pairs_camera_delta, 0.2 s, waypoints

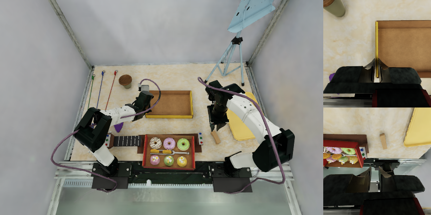R 259 100 843, 4 50 86, 100 -2 -4, 22. L -95 -8 1053, 6 -31 95, 100 0 -6, 9. Camera 960, -4 -50 -87

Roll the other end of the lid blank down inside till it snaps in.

R: position x=-1 y=+0 z=+0 rotation rx=+0.3 ry=-0.7 rz=+0.2 grip=+1 | L: position x=-1 y=-4 z=+5 rotation rx=-0.7 ry=-0.7 rz=-1.0 grip=-9
